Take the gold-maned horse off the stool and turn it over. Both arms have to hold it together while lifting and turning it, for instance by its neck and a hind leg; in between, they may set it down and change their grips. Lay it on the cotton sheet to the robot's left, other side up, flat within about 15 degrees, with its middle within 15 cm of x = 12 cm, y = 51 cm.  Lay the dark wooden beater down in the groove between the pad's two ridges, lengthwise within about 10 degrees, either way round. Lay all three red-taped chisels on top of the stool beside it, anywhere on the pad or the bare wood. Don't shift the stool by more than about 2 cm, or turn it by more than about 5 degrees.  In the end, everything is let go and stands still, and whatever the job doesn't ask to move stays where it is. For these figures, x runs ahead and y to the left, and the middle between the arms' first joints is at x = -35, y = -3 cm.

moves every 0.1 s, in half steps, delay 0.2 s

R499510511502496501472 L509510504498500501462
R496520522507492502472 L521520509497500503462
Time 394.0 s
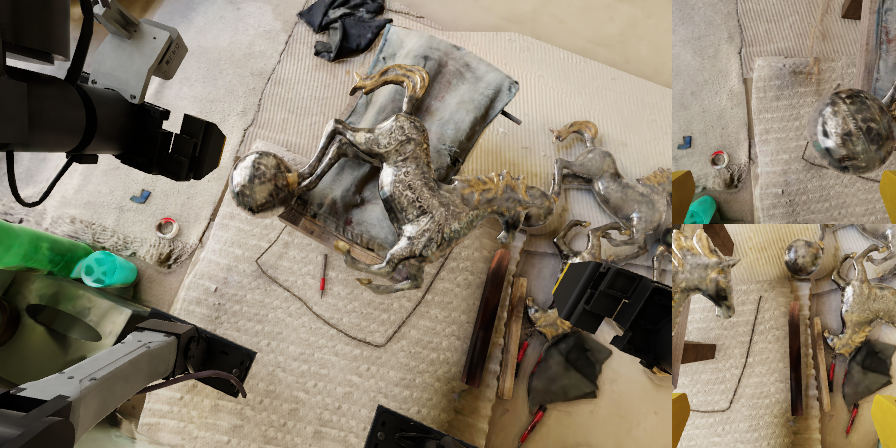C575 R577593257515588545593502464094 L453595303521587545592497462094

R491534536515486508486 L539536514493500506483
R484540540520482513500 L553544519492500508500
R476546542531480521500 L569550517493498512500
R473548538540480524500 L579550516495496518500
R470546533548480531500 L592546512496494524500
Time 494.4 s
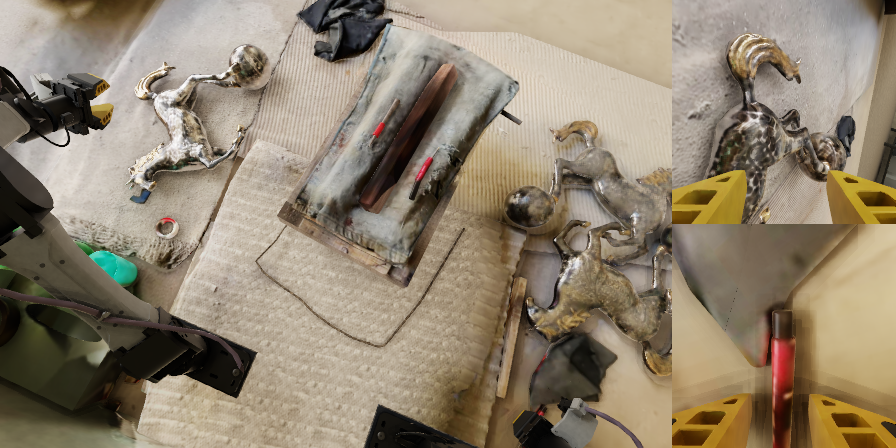C575 R602700198514597520576502435029 L379666364529558576525419553040

R502500499502500499491
R502498499501500498492
R502498501501500498492
hold
hold
hold
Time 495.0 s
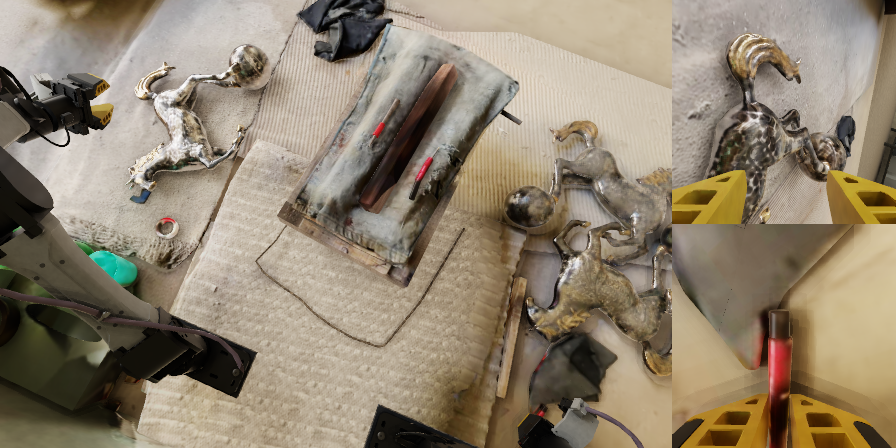C575 R603700198514597520576502435010 L379666364529558576525419553040

hold
hold
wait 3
R500482500
R502464499
R502430506
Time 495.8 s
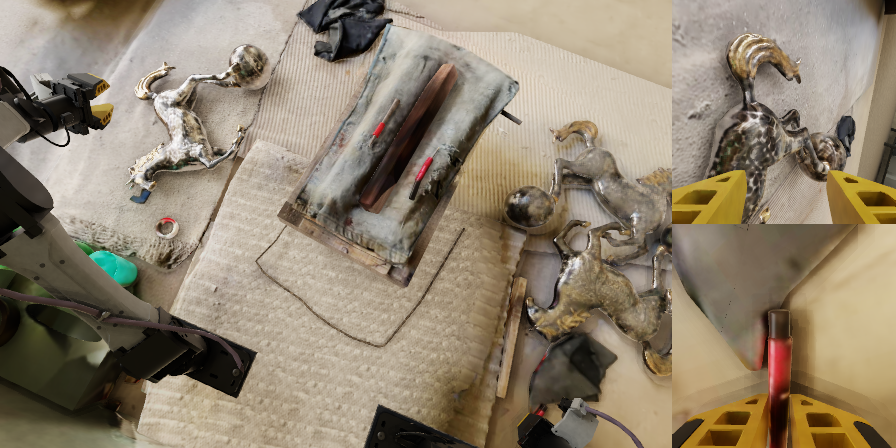C575 R602700198514597520576502435010 L379666364529558576525419553040

R507404511
R496384532496500493492
R479378553493500496492
R467382569491500496492
R462386573489506497492
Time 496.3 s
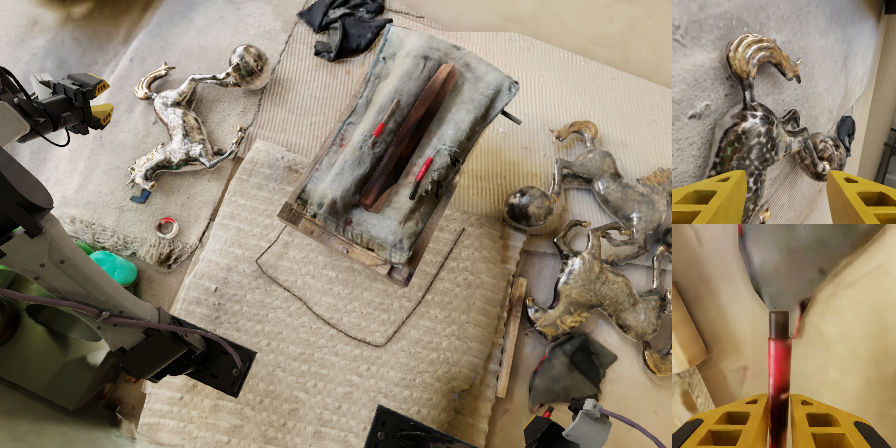C575 R596682204509597521579506439010 L379666364529558576525419553040

R461390577488508495492
R468388581490512492492
R469390585493514489492
R465392590495516489492
R455396595495518491492
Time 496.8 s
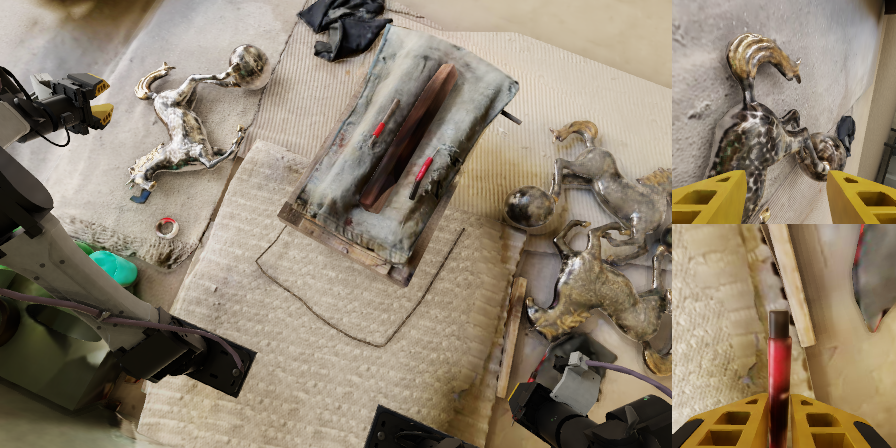C575 R579660224502599515584507446010 L379666364529558576525419553040

R452398598497518490492
R447402603501520489492
R443406605504520491492
R438412606504520493492
R434416607504518493492
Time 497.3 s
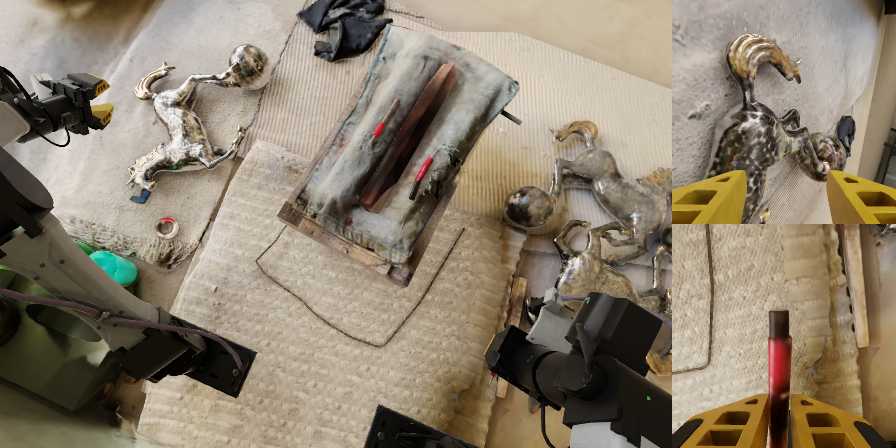C575 R562643244500599512586506449010 L379666364529558576525419553040

R430418610506516492492
R429422611509516494492
R425426612512514492492
R421430613512512492492
R417434614514512490492
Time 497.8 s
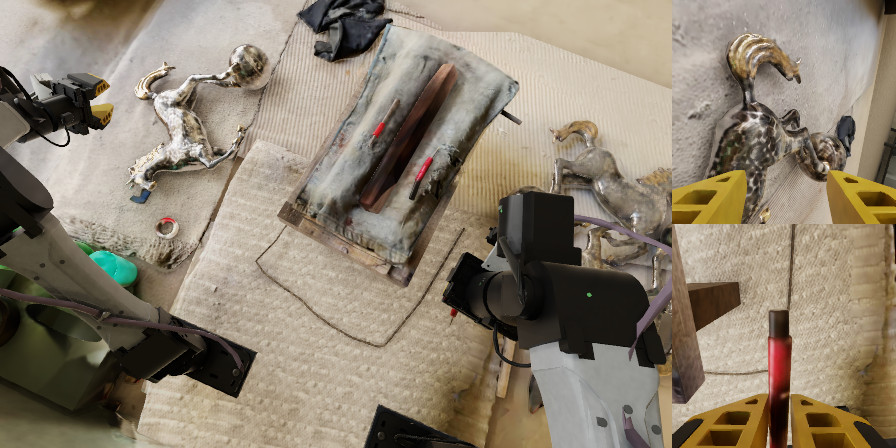C575 R546630264500599513586507449010 L379666364529558576525419553040

R417438616514510490492
R415446614516510489492
R414454617518508491492
R414468610516508491492
R417480607516508489492
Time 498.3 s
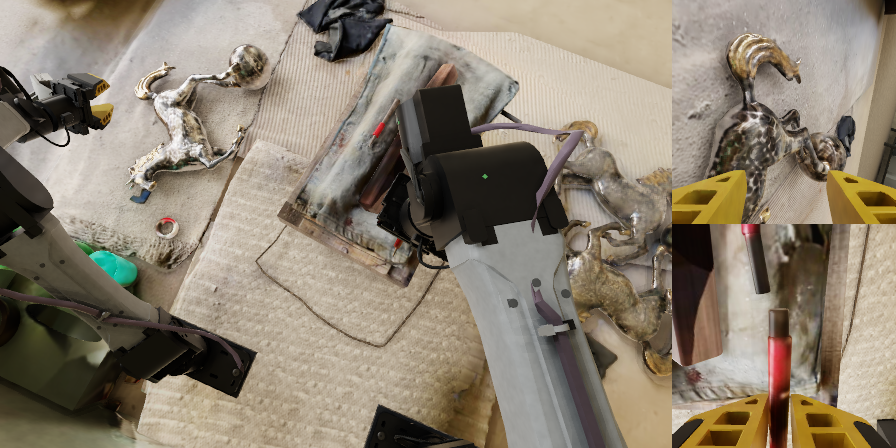C575 R524621288501598519587509451010 L379666364529558576525419553040

R433514589512508491492
R450540574510508491492
R477546546508508492492
R495538528508508492492
R507524511506506492492
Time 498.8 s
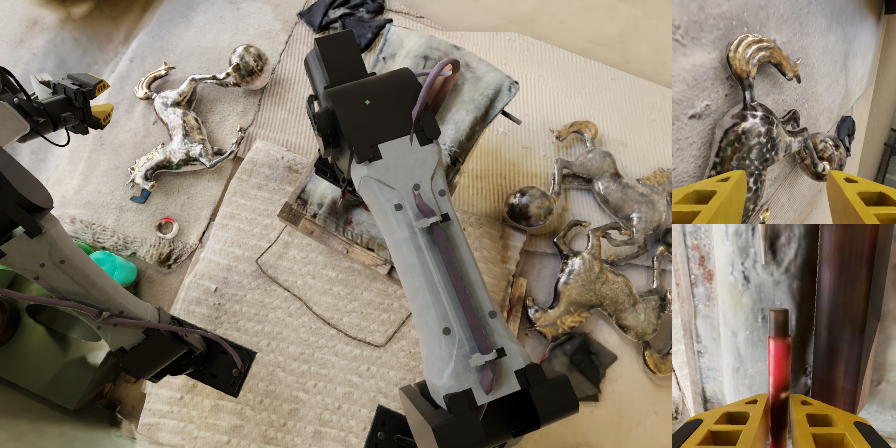C575 R508628304502597523586510451010 L379666364529558576525419553040

R511522501504504491492
R511504501506504490492
R511504501504504491492
R511504501502504491492
R511504501502504491492
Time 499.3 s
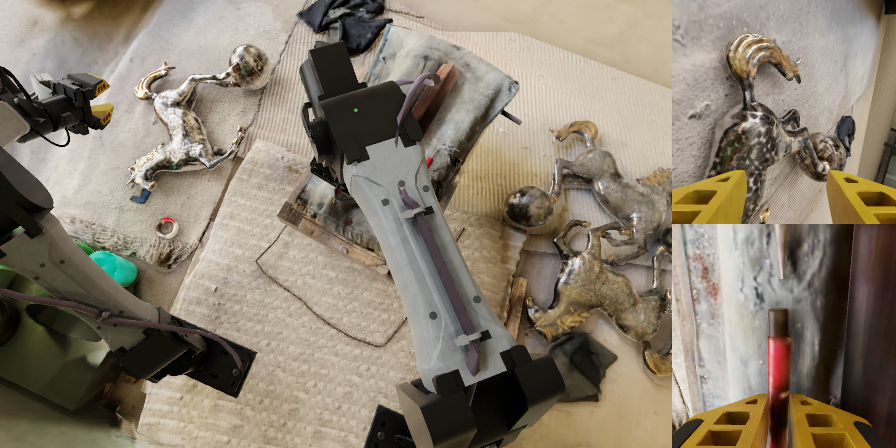C575 R508631305502597524586511450010 L379666364529558576525419553040

R509504502502504491492
R511504501502504491492
R511504501502504491492
R509504502502502493492
R509504502500502494492
R509504502500502494492
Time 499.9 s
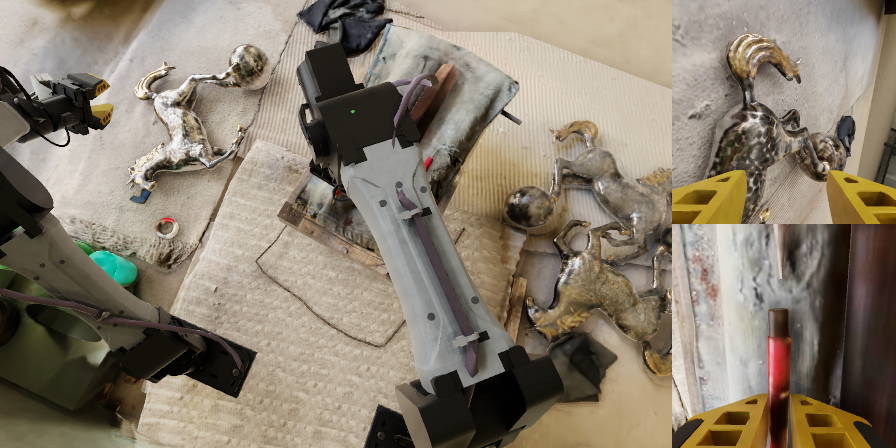C575 R508630305503597525586510449010 L379666364529558576525419553040

R509504502500502494492
R506504500
R504504501
R504504501
R504504501
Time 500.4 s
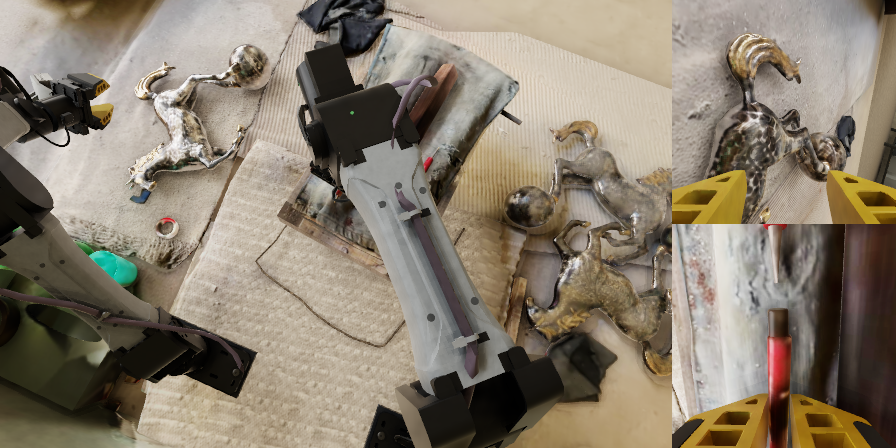C575 R509630305505597525585509449010 L379666364529558576525419553040

R502504499
hold
R496502499499498502492
R491500498498498507492
R491500498498498507514
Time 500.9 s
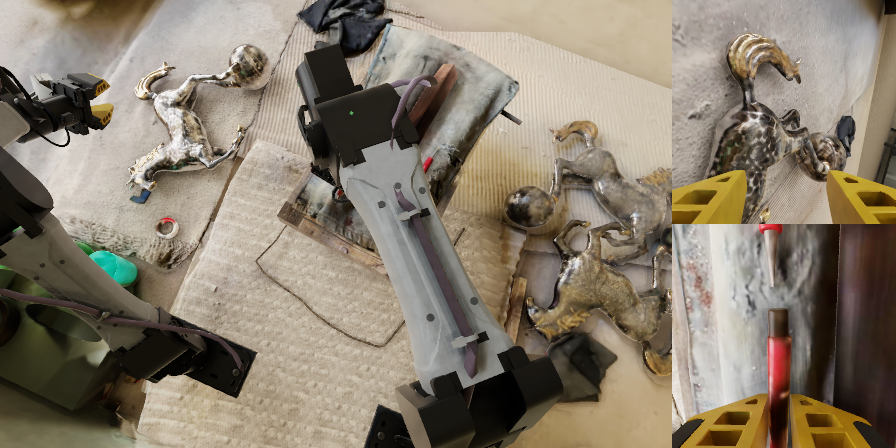C575 R509630305506596526585508449010 L379666364529558576525419553040

R491500498498498507510
R491500498498498507507
R489500499498498509500
R489500499498498507500
R489500499498498507500
R489482497498498507500
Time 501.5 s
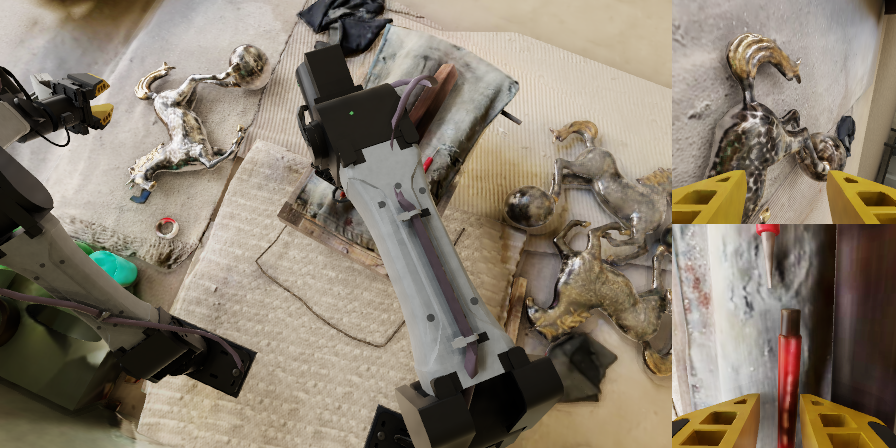C575 R510630305507596526585508449019 L379666364529558576525419553040

R490466494498498507500
R489450499502498506500
R492436508507498504500
R501420504509500504500
R509412495509500504500
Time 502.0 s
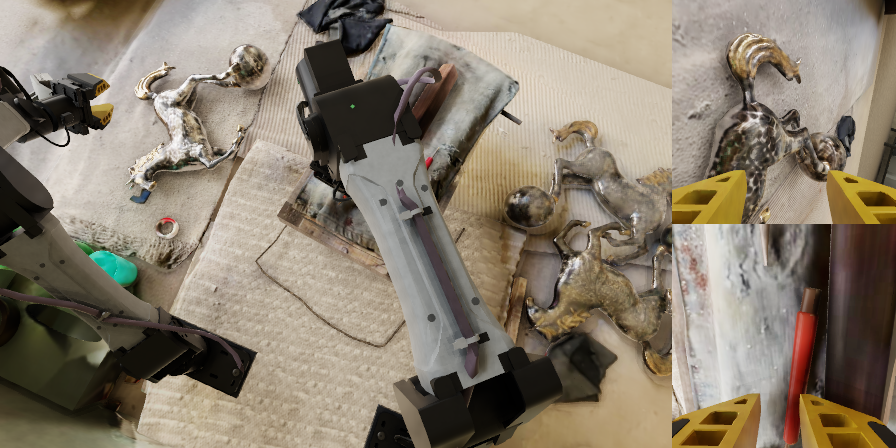C575 R509627303504598521586507449019 L379666364529558576525419553040

R544412478509500504500
R576416461509498502500
R613428442509498502500
R631430427513498501500
R634446420513494501500
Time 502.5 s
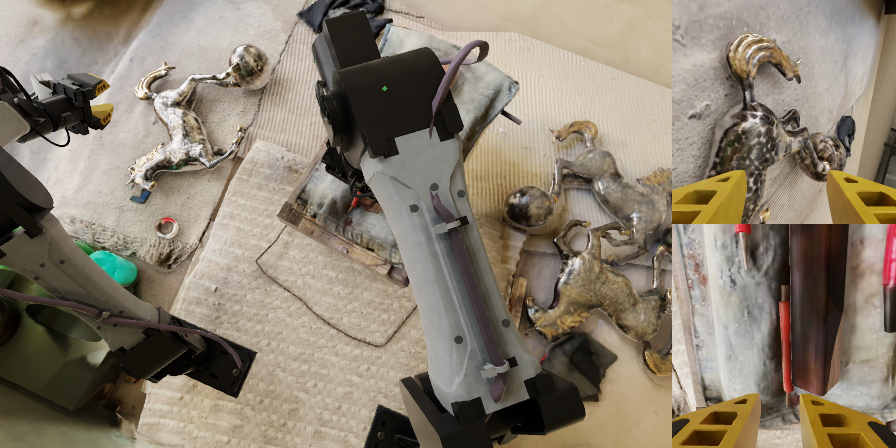C575 R521615295504598519584507447019 L379666364529558576525419553040

R628466424511492501500
R625484427508490500500
R623492427506488500500
R608494433508486500500
R596492441508486500500
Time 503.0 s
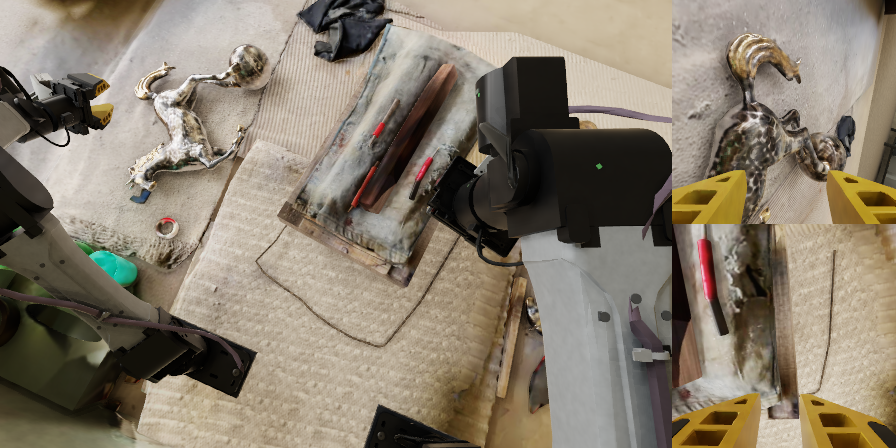C575 R548614281503598521582509444019 L379666364529558576525419553040

R571490456508484498500
R555490466510486497500
R528486482510488497500
R509480489510490497500
R499476496510492497500
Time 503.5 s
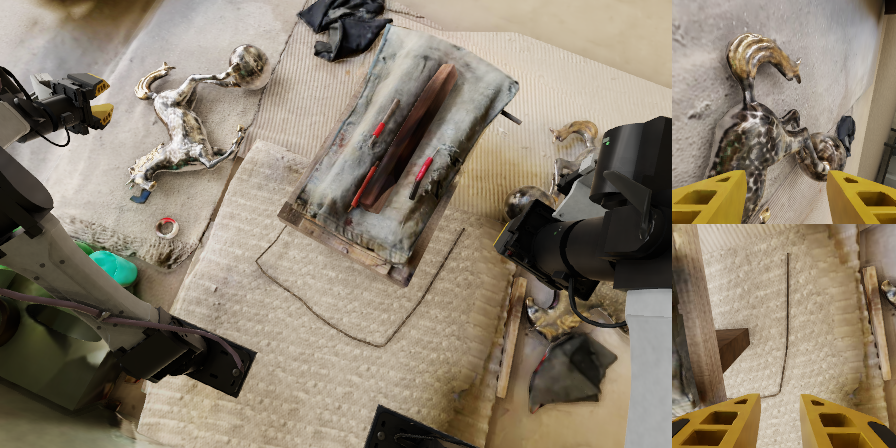C575 R564616272502598521584509446019 L379666364529558576525419553040

R499478496510494497500
R501478496510496497500
R501478496510498497500
R501480496508498498500
R501488498
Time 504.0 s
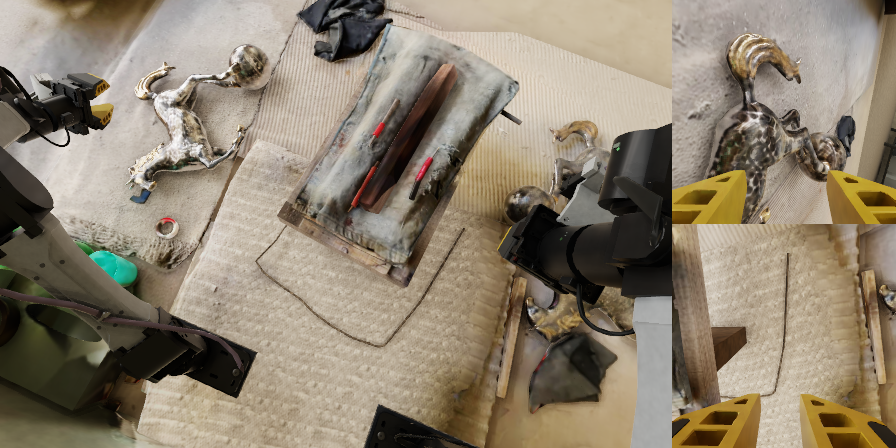C575 R564615272502597523585510449019 L379666364529558576525419553040

hold
hold
hold
hold
hold
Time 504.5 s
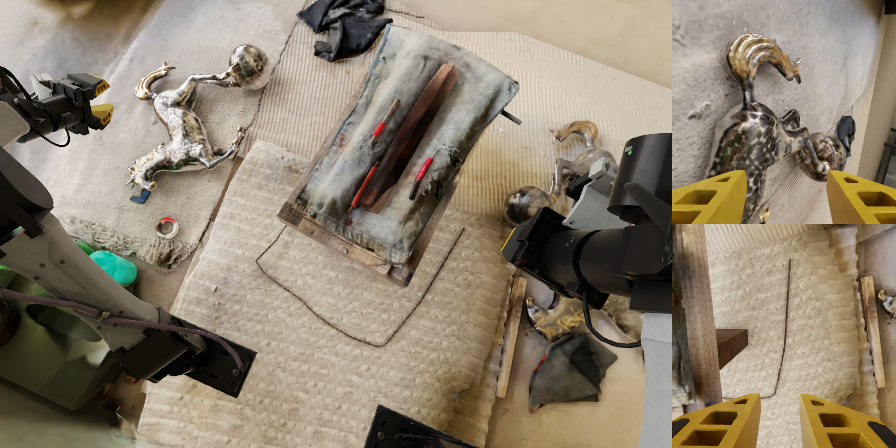C575 R564613271502597525586511450019 L379666364529558576525419553040

hold
hold
hold
hold
hold
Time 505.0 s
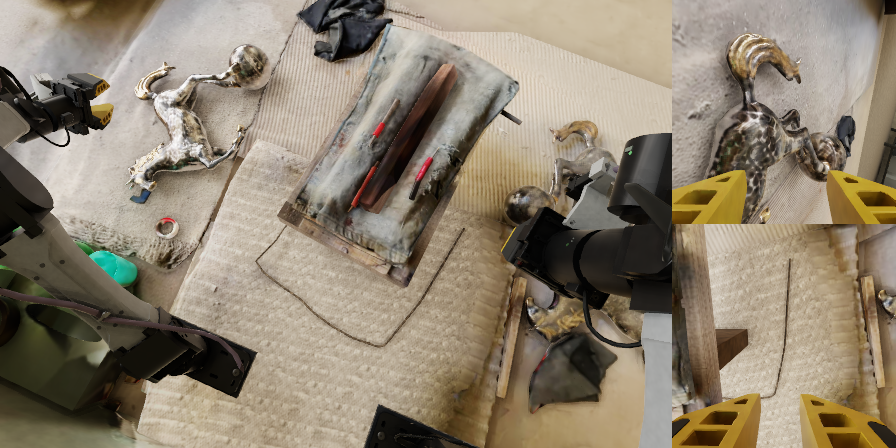C575 R564613271502597525586511450019 L379666364529558576525419553040

hold
hold
hold
hold
hold
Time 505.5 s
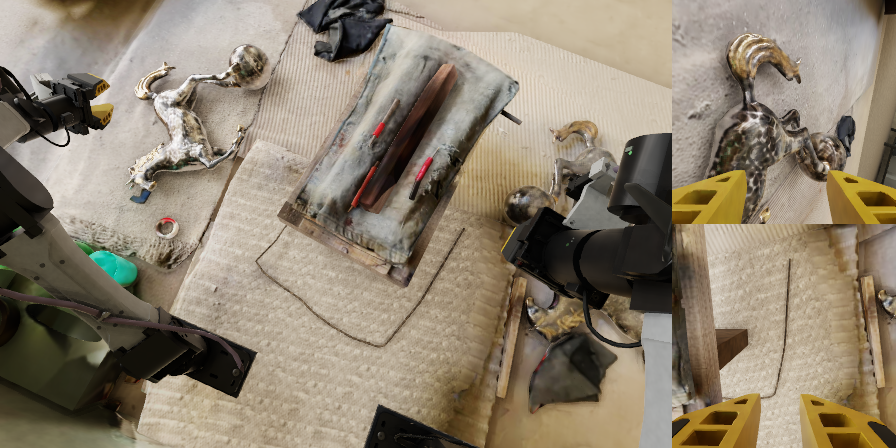C575 R564613271502597525586511450019 L379666364529558576525419553040

done
